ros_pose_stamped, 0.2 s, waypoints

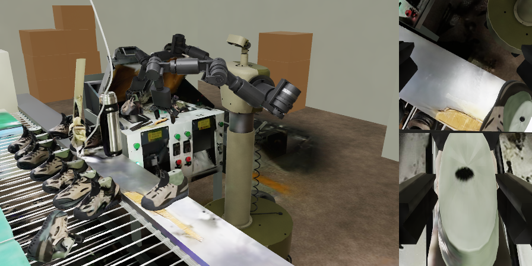R 476 -729 290, 18 -62 -76, -97 -22 -6, 46. L 443 35 350, -21 -36 -91, -71 69 -11, 76. Camera 863 1675 897, -32 -88 -34, -94 34 0
right_pose: {position: {x: 0.4758, y: -0.7287, z: 0.2903}, orientation: {x: 0.727, y: -0.595, z: 0.284, w: 0.193}}
right_gripper: {position: 0.0459}
left_pose: {position: {x: 0.4430, y: 0.0351, z: 0.3503}, orientation: {x: 0.370, y: -0.904, z: 0.132, w: 0.167}}
left_gripper: {position: 0.0764}

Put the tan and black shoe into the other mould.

right_pose: {position: {x: 0.4774, y: -0.7359, z: 0.2781}, orientation: {x: 0.725, y: -0.597, z: 0.284, w: 0.193}}
right_gripper: {position: 0.0000}
left_pose: {position: {x: 0.4426, y: 0.0353, z: 0.3501}, orientation: {x: 0.368, y: -0.905, z: 0.129, w: 0.171}}
left_gripper: {position: 0.0773}
